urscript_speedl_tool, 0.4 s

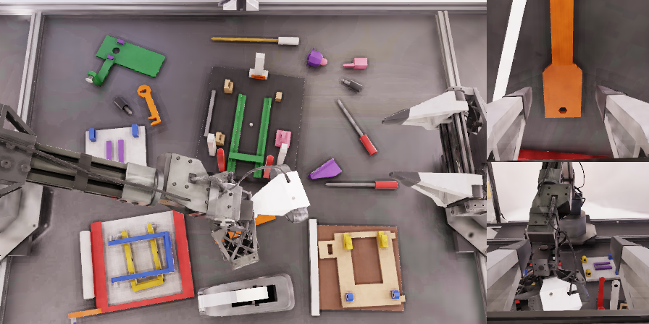R 193 484 167, -100 -8 -2, -2 1 100, 61. L -9 768 118, 3 100 0, 33 -1 -95, 48. Camera 798, 1 96 30, 100 -1 0

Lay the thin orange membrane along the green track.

speedl(in_tool([0.000, 0.000, 0.000, 0.00, 0.00, 0.00]), a=5) # right
rq_move(0) # right
speedl(in_tool([0.003, 0.001, 0.014, 0.00, 0.01, 0.00]), a=5) # left
rq_move(56) # left
